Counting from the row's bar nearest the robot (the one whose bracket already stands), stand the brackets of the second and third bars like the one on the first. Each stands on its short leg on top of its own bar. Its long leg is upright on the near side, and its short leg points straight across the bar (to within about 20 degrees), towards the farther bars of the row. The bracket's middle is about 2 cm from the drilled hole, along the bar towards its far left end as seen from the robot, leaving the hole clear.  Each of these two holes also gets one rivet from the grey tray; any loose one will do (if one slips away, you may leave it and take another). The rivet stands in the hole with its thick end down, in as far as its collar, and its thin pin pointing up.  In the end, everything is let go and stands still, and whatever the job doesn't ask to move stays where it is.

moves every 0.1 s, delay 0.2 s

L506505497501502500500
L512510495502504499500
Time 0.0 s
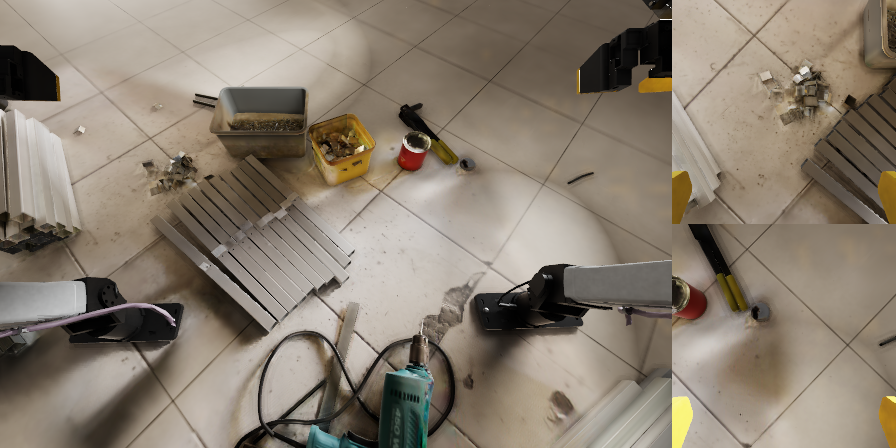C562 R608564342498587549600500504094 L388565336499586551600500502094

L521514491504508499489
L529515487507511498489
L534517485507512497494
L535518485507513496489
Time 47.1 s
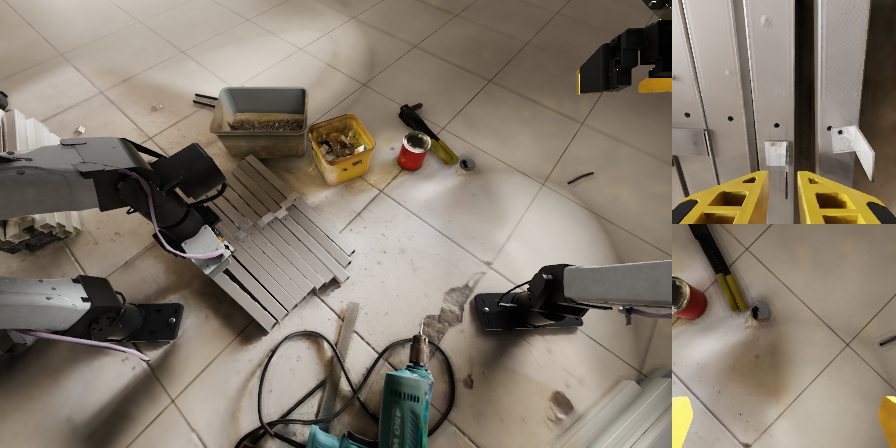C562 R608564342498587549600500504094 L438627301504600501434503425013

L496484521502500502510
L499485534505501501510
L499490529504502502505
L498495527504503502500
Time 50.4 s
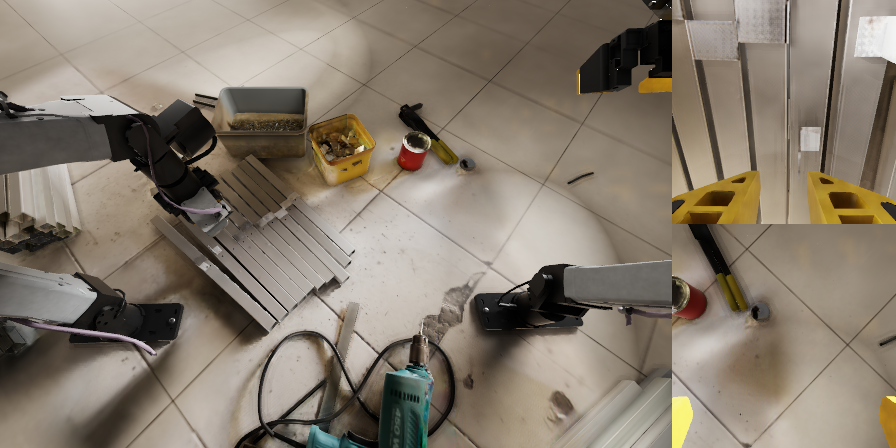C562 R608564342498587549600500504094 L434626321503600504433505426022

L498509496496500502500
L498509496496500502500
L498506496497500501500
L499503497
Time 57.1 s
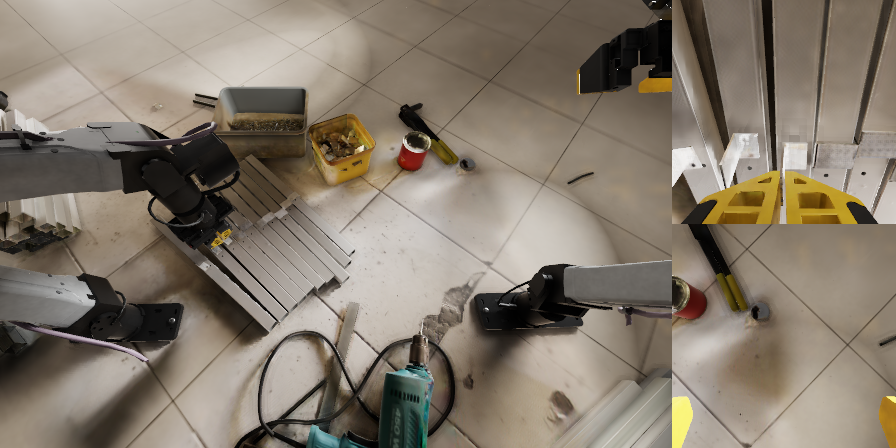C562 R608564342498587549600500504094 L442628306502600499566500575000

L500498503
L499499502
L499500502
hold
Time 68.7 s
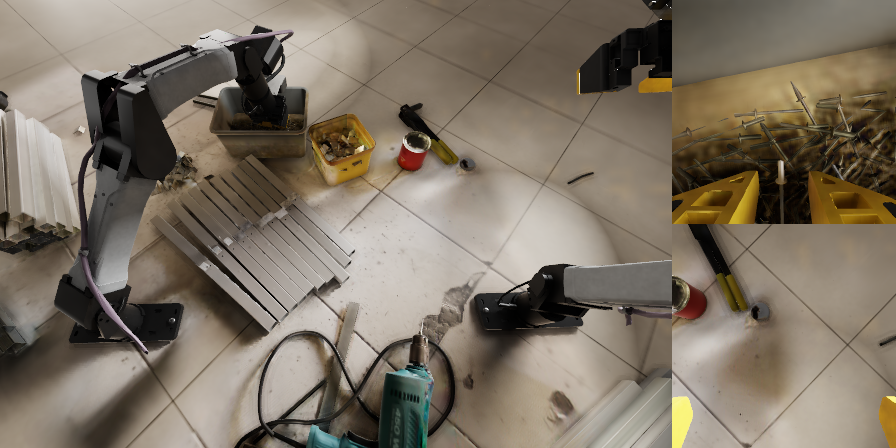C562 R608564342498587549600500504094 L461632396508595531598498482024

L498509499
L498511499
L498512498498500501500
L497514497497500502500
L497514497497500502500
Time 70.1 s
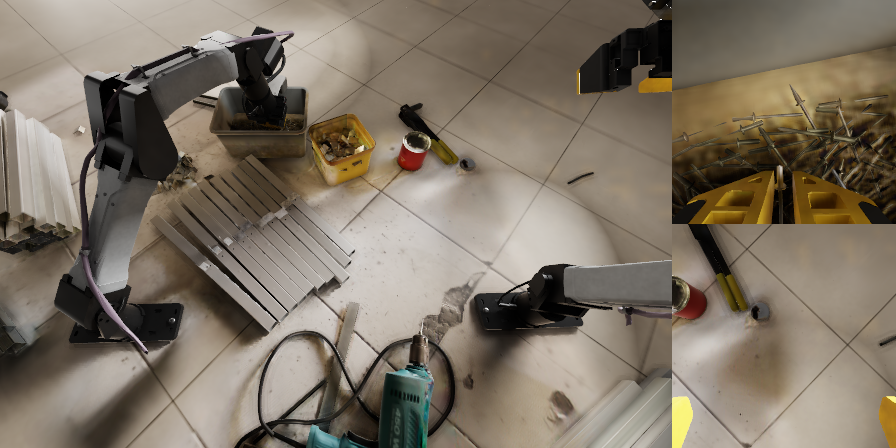C562 R608564342498587549600500504094 L461632396508595532598498482008

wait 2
L500493500501500499497
L500486501502500499497
L501471502505500498497
L502456503508500496497
L502452504509500496497
R495501498501498501500 L499440498510500497497
R491501497502496501500 L496434491510499499497
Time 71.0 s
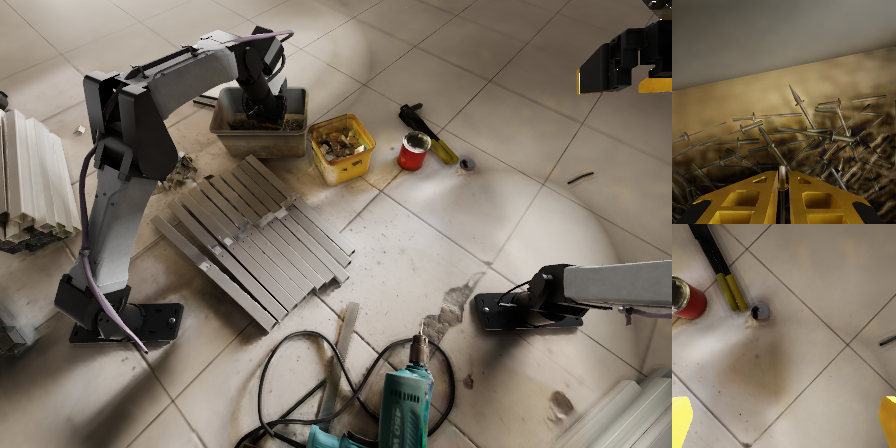C562 R608564342498587549600500504094 L461631396508594532598498482004

R490501496503496501500 L495442489508499500497
R478502492506491503488 L493447483506498501497
R467503489508487504488 L492453477504496501497
R467503488506487505494 L492460478502496501497
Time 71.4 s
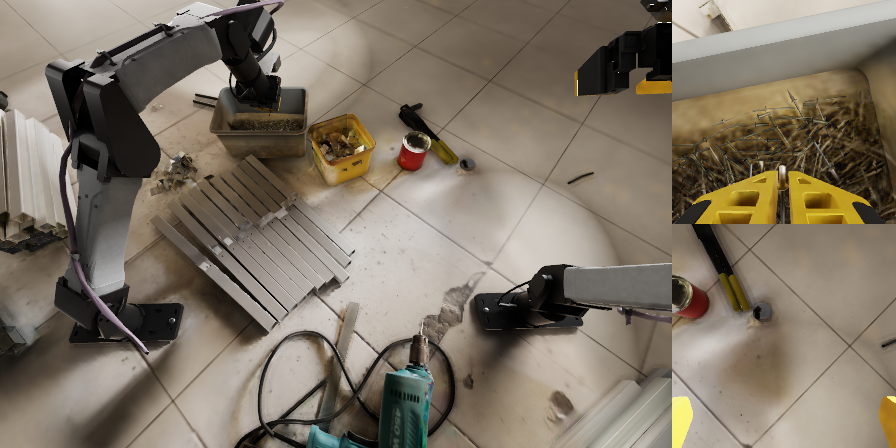C562 R606565341497586551600500506092 L460616395511591539598496482004

R464503487507485505490 L496465475500492498497
R461505487508484506490 L499473472496490495497
R465506487507485505495 L501479473496490495497
R464505486507485506490 L503482471494489493497
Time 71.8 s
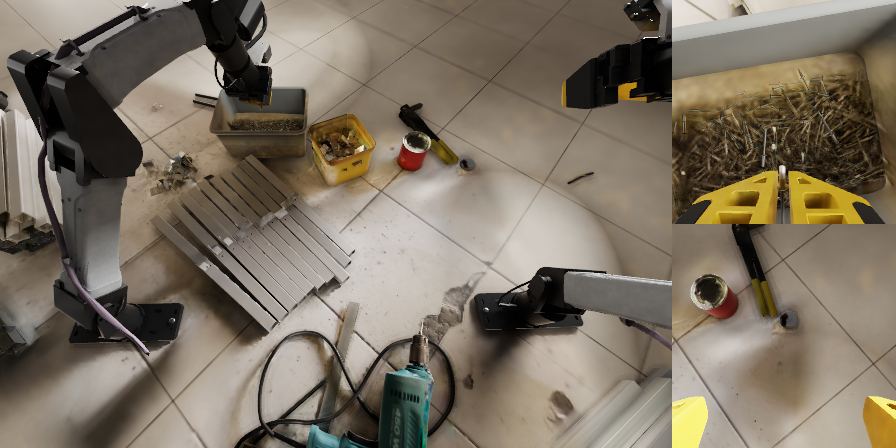C562 R596565338486581557598503520076 L457609389508592537599496486004

R461505486508484506490 L505484467491487491497
R465506487506486506495 L506484469492489491497
R464506485506486506490 L507484469492488489497
R462507485506485506490 L507485465491487489497
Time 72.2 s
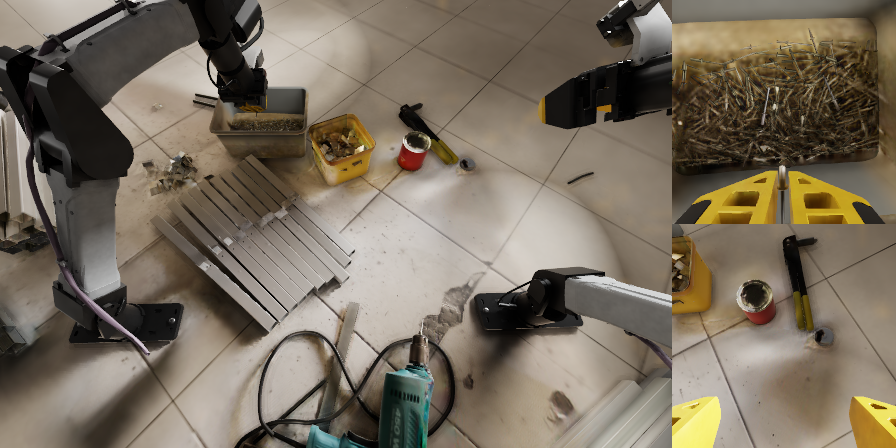C562 R585566334473574562593504537065 L456608382508595529600492498004

R467507486505487505495 L506485468492488490497
R467507486505488505491 L506485468491488489497
R463508486506487506491 L506486465489487489497
R469509487504489505495 L505486467490489490497
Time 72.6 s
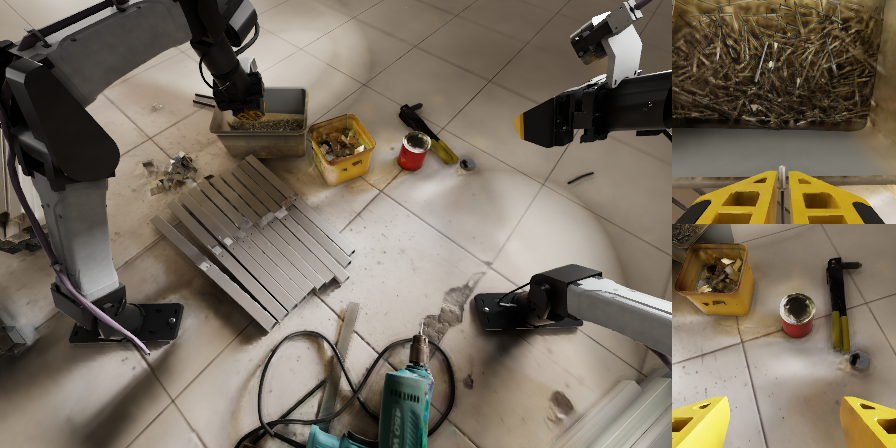C562 R573567329458566563585504552053 L456608375513597520598485511004

R470510487504491504492 L505486468491488490497
R467510488505491503492 L505486467490487490497
R470511489504492503500 L504487469491488490497
R471512491503493502494 L504487469490488490497
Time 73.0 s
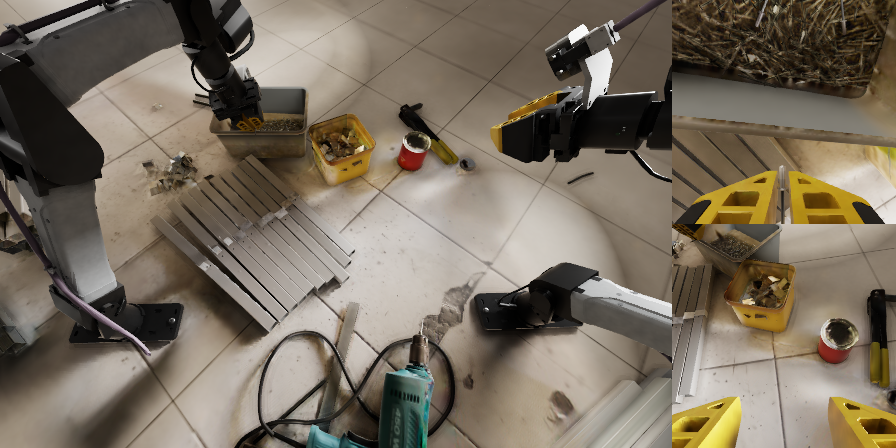C562 R562567325446558561576504565043 L457608367518598512595480522004

R469512491503493502494 L504488467489487490497
R469512491503494502500 L504487469490488490497
R468515492502494502500 L503487469490487490497
R466517493502495501500 L503487470490487490497
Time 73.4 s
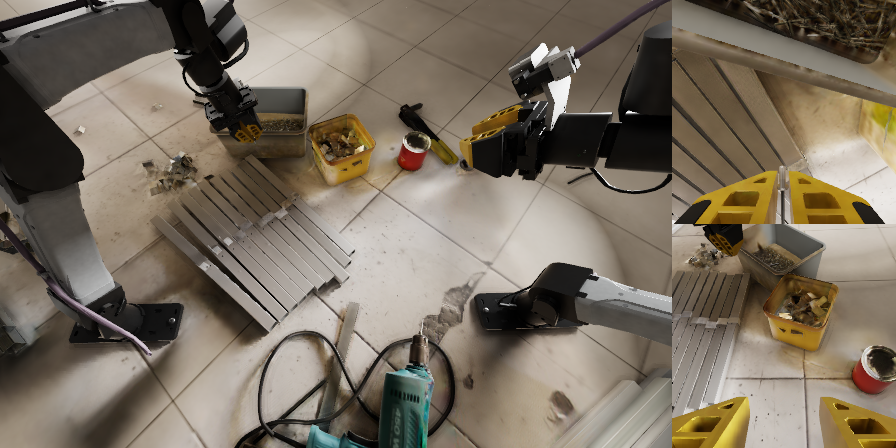C562 R548569320433550555565502576034 L457608358525597501590476537004

R465518493501495500500 L503488472490487490497
R465519493501495500494 L502489473490487490497
R464518494501496501494 L502489473490486490497
R463519493501495500500 L502489472490486490497
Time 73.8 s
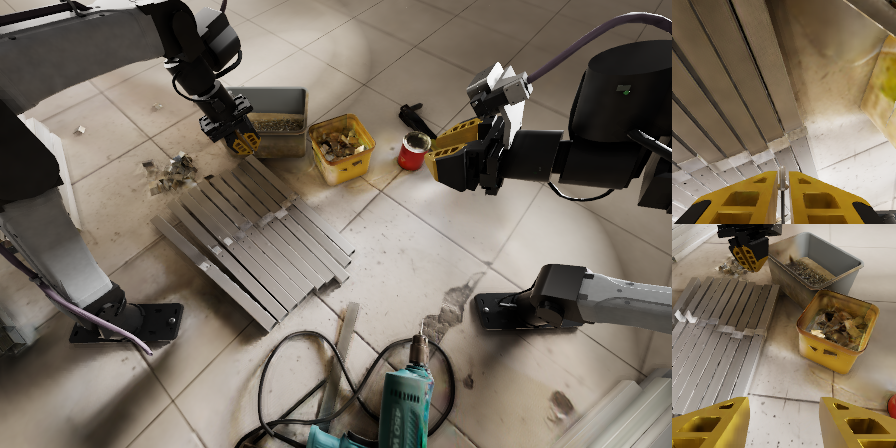C562 R535572316426545549556501583033 L458608349532594493583475550004

R463520492500496500500 L502488472490487490497
R463521492500496500500 L502489472490487490497
R463520492500496500500 L502489473490487490497
R475516495 L502490479492490492497
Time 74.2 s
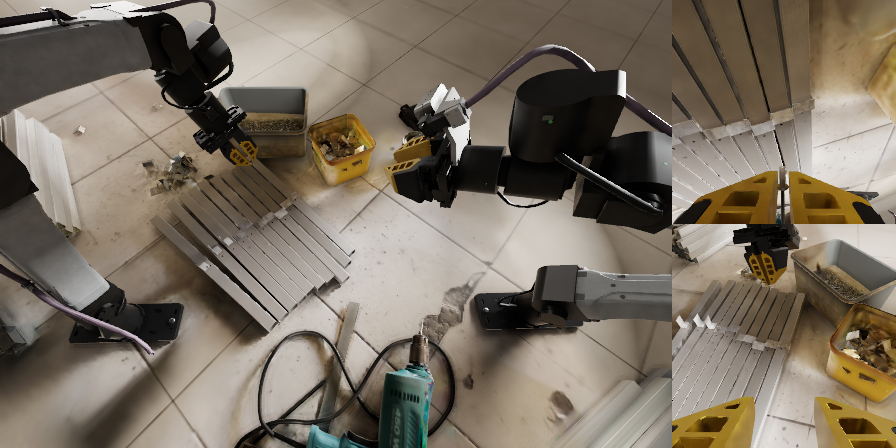C562 R523576314421543544549501587029 L458608342539591488576476561004

R475518495500497499500 L501490479492490492497
R470514494501497501500 L501491478491489492497
R463518492500495500500 L501491474489488491497
R473517493500497498500 L502490480492490492497
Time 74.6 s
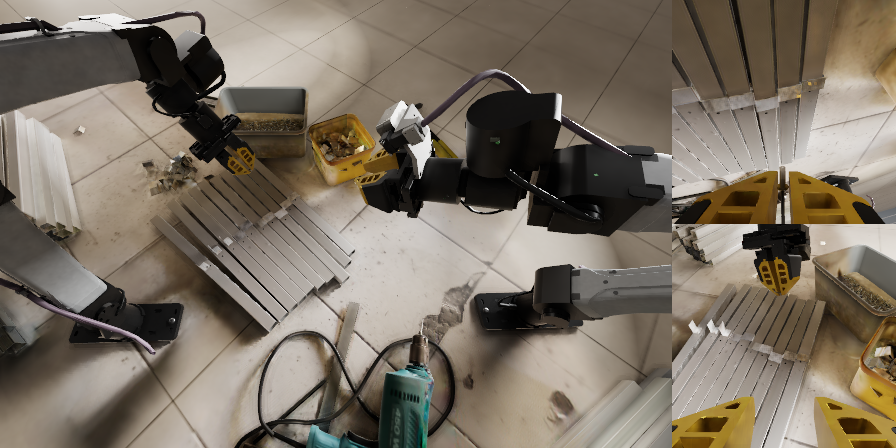C562 R510580312418540540544501590029 L458608335547587483567477571004

R472511494500497500500 L502490479492490492497
R466503494502496504500 L502491477491489492497
R459504493502494504500 L501492473489488491497
R469503494501496502500 L501491479491490493497
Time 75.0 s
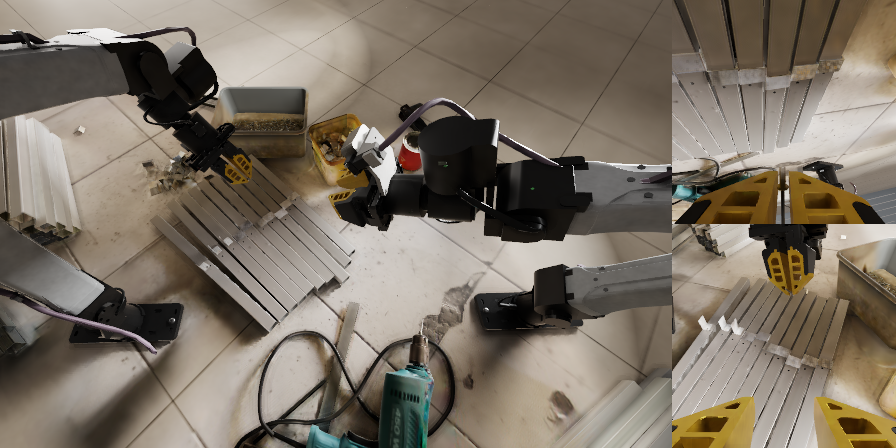C562 R501587309417542535539501592029 L458608330553583481560479577004

R468501493501495502500 L501492479490490493497
R462498491502494504500 L501492478490490492497
R455501490502493505500 L501493473488488491497
R467503490502494503500 L501492479491491492497
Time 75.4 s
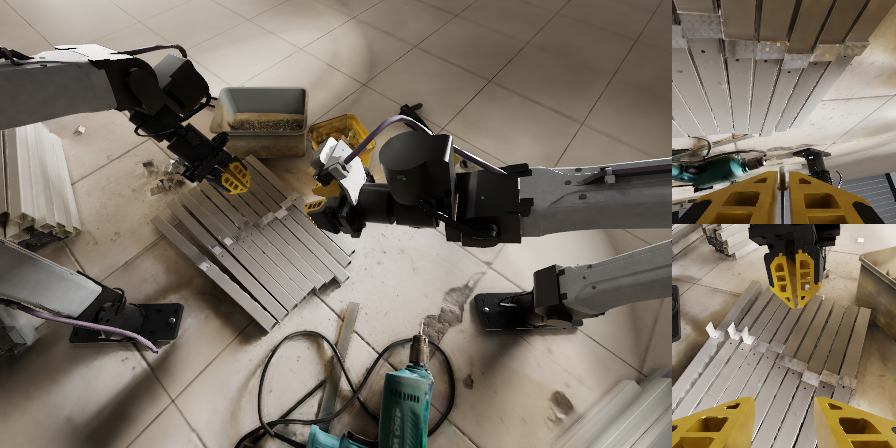C562 R490591308414540532535501594029 L458608323560577479550484585004

R467504491502494502500 L501492477489490492497
R463502492502493503500 L501493474488488491497
R462501493502493503500 L501493472487488491497
R466506494501494502500 L501492471486487491497
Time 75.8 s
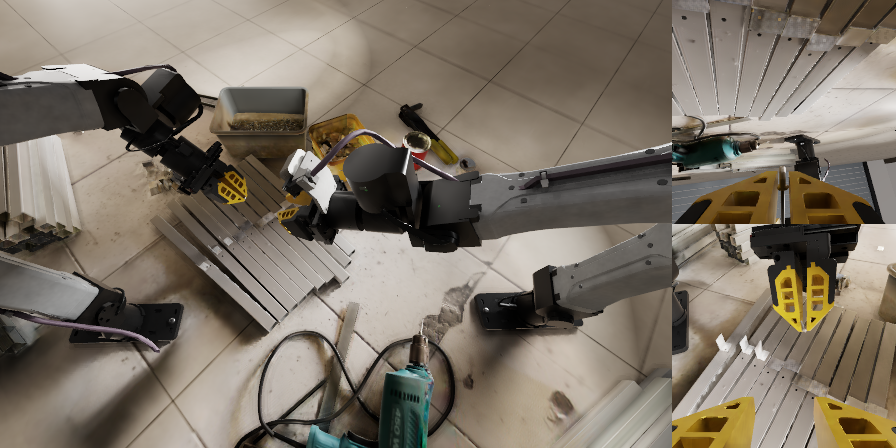C562 R479594306412538528530500595029 L458608317567571479541488590004

R469504496501496502500 L502493472485488491497
R472502497501497502500 L501494472485489492497
R479500497501497502500 L502494478487492493497
R482499498501497502500 L502494484491495495497
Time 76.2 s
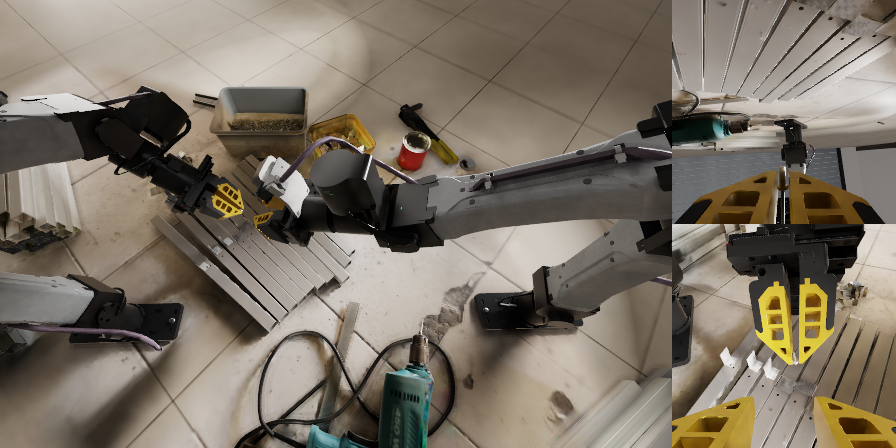C562 R469598306410537525527500596029 L458608310574564481529494595004

R483498498501498502500 L503495489494498497497
R483499498501498502500 L502496491496499497497
R485499499 L502496492497499497497
R485500498 L501496492498500498497
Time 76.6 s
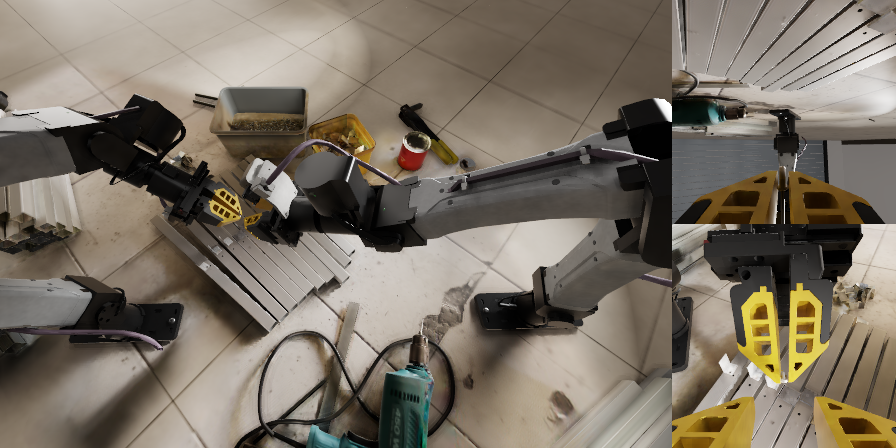C562 R465599306410537524526501597029 L458607308577560481524500597004

R485499498 L501496491
R485499498 L501497494
R488498498 L501499494
R490497497 L501500496
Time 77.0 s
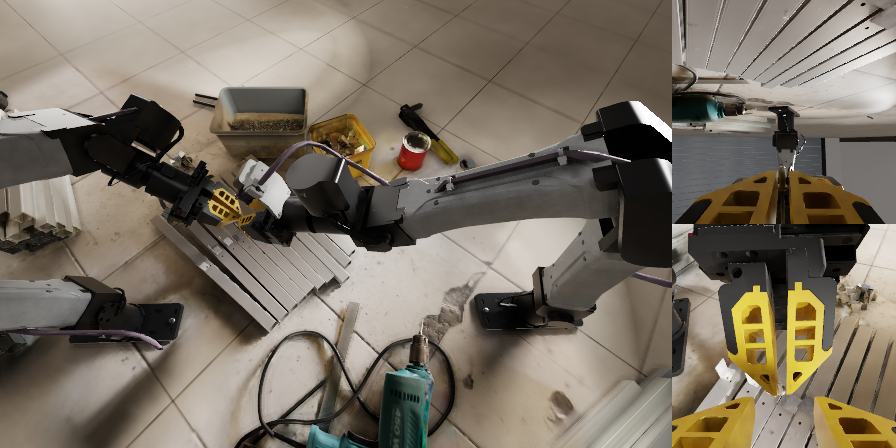C562 R462601307410537524526501597029 L458606307578559481523500597004

R492496497 L500500497
R493496497501498502500
R493496496
R493496496
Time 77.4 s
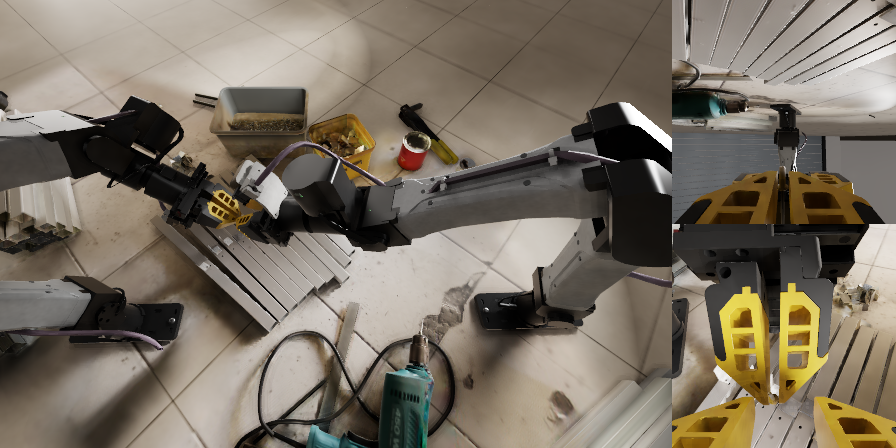C562 R461601307410537524526501597029 L458606306579558480523501597004

R495498497
R497498497
R498499499
hold
